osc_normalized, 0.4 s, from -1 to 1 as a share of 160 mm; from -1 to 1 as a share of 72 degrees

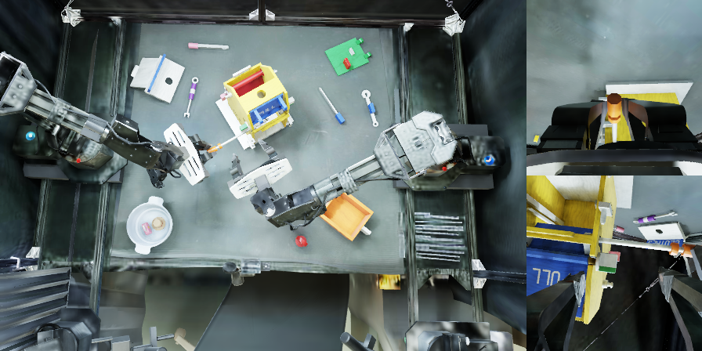R -25 25 153, 78 29 -56, -45 87 -17, 62. L -22 125 116, 27 -40 -87, 85 52 2, 14. Camera -267 -11 1064, 19 0 -98, 2 -100 1

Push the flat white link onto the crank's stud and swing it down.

[0.000, 0.000, 0.000, 0.000, 0.000, 0.000, -0.99, 0.035, -0.055, -0.004, 0.000, 0.000, 0.000, 1.00]
